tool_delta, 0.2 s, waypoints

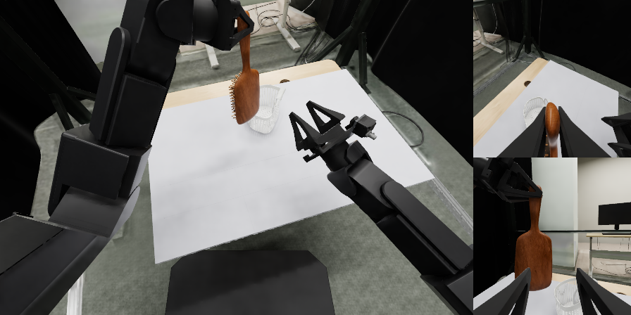R 131 342 298, -58 -28 76, 79 4 62, 50. L 12 219 400, 71 41 57, 68 -18 -71, 13. Base. Camera 572, -2 87 49, 100 2 0

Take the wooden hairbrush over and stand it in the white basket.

R505523479503494499501 L511501511508504499487 B500500501
